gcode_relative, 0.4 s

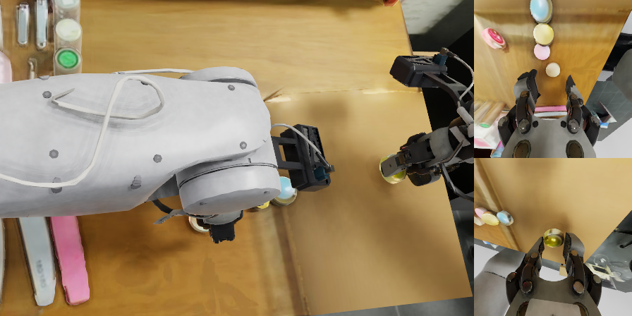R 340 -229 58, 0 23 -97, 17 -96 -22, 38. L 288 35 67, 3 -23 -97, -99 -13 0, 52. Camera 137 204 704, 30 -29 -91, -8 -96 28

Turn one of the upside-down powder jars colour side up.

T1 G91 G1 X-1.1 Y-1.4 Z-8.1 A-7.7 B0.0 C0.0 S0.0
T2 G91 G1 X-2.4 Y1.2 Z-7.7 A7.6 B1.1 C1.5 S52.8
